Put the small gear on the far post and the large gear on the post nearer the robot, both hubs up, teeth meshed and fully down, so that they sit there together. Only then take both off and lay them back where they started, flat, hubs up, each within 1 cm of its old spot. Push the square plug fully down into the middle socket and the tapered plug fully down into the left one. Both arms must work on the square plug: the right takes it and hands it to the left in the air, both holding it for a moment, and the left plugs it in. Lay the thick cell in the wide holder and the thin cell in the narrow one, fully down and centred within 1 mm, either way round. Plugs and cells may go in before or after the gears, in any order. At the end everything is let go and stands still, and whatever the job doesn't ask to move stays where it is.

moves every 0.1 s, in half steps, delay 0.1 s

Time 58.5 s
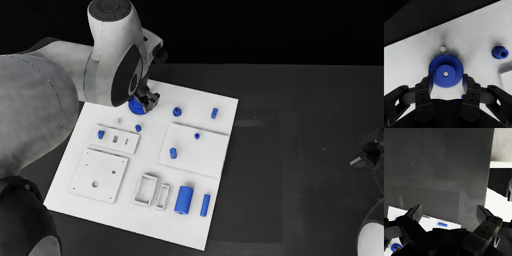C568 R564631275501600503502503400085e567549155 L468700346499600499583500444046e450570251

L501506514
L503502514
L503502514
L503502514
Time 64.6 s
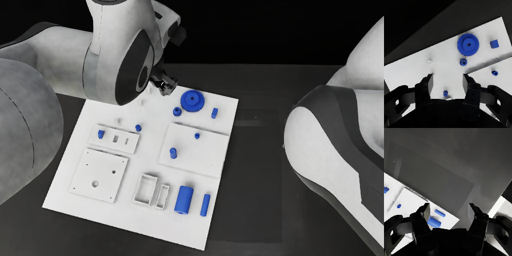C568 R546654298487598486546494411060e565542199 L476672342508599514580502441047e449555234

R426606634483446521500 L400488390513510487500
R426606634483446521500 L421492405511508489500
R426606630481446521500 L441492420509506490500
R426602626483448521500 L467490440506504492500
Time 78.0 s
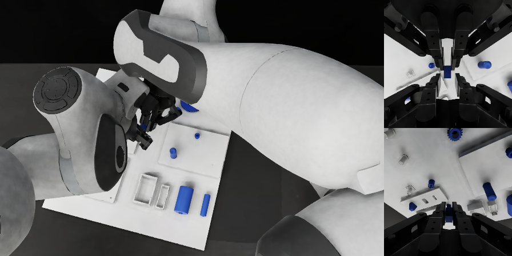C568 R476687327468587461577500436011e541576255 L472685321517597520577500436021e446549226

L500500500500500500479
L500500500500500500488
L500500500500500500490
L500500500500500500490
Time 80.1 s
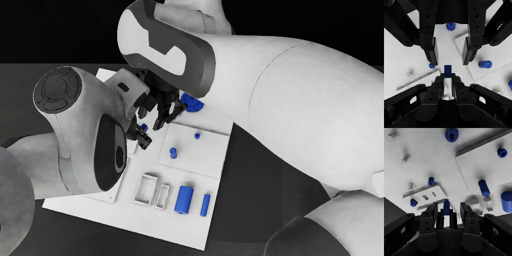C568 R479680328468587462577500436036e543573253 L471685321516597520577500436010e446549226

R583480483519500485500 L498494500500498500490
R594496462521500481500 L496488500
R603508446525498479500 L470492500500478500490
R610512436529496478500 L444494499500458500490
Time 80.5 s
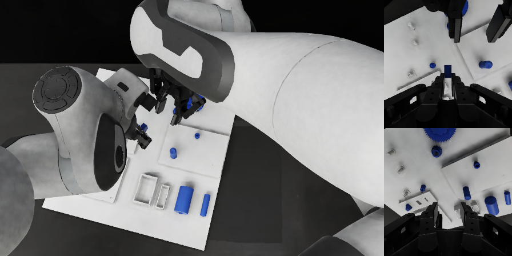C568 R491677327476592468577498436036e546565246 L471685322516597520579500438010e446550226

R605510414533486478500 L418516497500440500490
R600508394537478478500 L404536492502430500490
R580516368539464480500 L423556487502442500490
R563524351539456482500 L447570487502456502490
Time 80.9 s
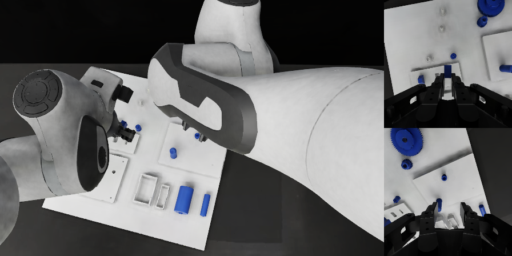C568 R506680316488597481581498442036e549555234 L456688322509597524594499466010e445551228

R537542348535448486500 L479562491502476502490
R517556351531446490500 L496550494502486500490
R504566372526450494500 L506528496504494500490
R496570394522454495500 L508510500
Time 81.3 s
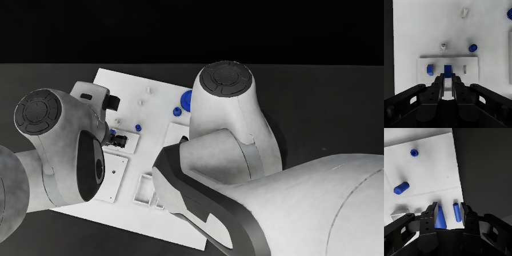C568 R510688294499600493593498463036e551548222 L453697321506597524597500475010e446553233

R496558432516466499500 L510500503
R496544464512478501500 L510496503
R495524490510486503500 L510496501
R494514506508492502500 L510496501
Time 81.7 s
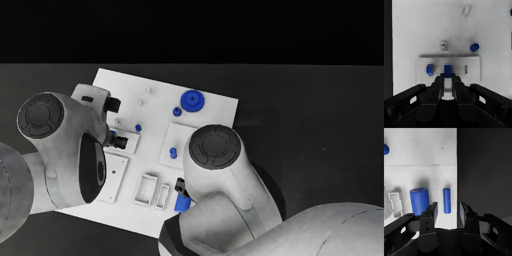C568 R510695284502600497597498474036e550547220 L453698321506597525597501475010e446554234

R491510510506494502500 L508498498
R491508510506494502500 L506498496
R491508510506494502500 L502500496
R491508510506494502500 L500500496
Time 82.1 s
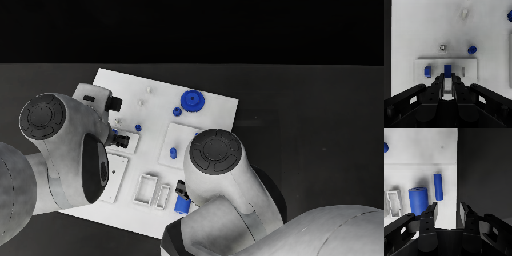C568 R510695284501600498597498475036e550547220 L454697322506596526597500476010e446554234

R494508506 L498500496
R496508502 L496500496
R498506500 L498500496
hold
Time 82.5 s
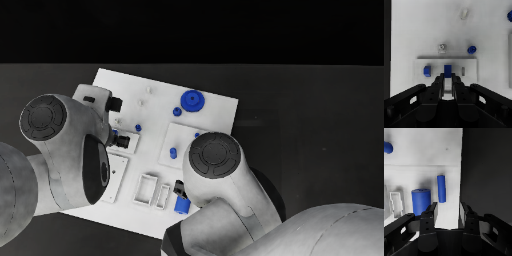C568 R509696285501600500597499477036e549547221 L454698321506596526597500476010e446554234

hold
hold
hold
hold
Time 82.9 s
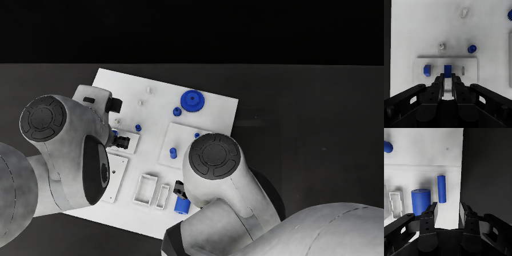C568 R509696285501600500597499478036e549548221 L454698321506596526597500476010e446554234

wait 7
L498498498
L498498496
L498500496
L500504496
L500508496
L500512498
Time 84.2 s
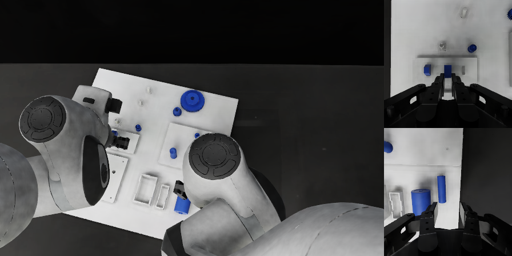C568 R509696285501600500597499478036e549548221 L454698321506596526597500476010e446554234

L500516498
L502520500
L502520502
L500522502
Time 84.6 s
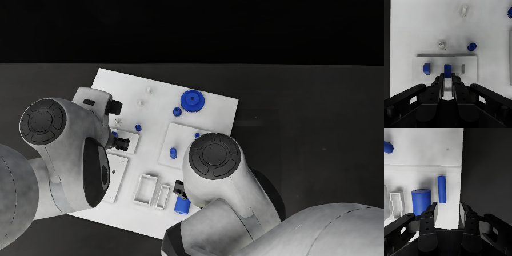C568 R509696285501600500597500478036e549547221 L454698320506596526597501476010e446554234

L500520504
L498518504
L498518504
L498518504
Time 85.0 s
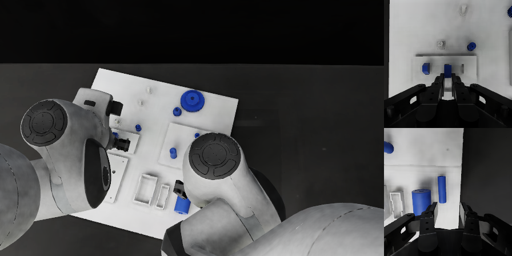C568 R509696285501600500597500478036e549547221 L454698320506596526597501476010e446555235

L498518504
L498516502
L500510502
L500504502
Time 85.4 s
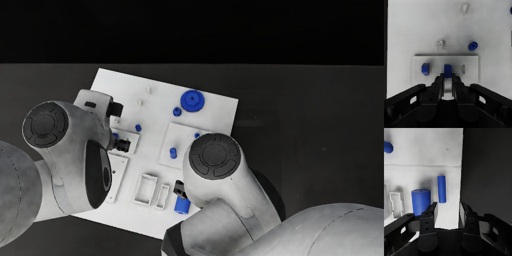C568 R509696285501600500597499478036e549547221 L454700320506596526597501476010e446555236

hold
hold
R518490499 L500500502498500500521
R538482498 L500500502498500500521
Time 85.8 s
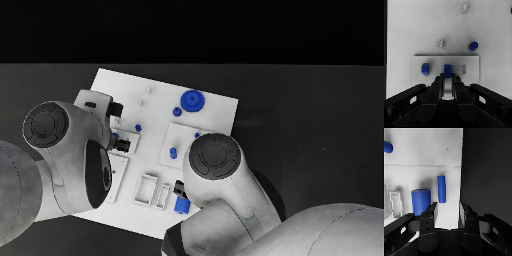C568 R509696285501600500597499477036e550547220 L454701320506596526597501476011e446556236

R584462495 L500496502498500500520
R625444491 L500490502500500500512
R665424486 L502468502
R685408481 L502448502
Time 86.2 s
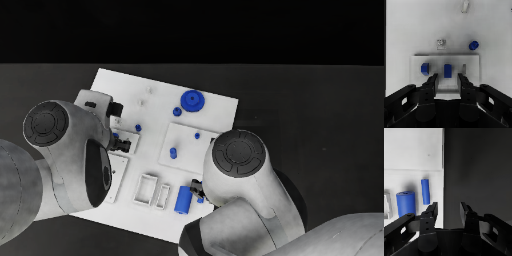C568 R524691285502600500597498478036e556544213 L454701320506597525597500476031e446555236

R692402475 L523432485496500502500
R690400471 L546418465494500502500
R666410472 L588426429488498503500
R648420475 L620440397484498503500
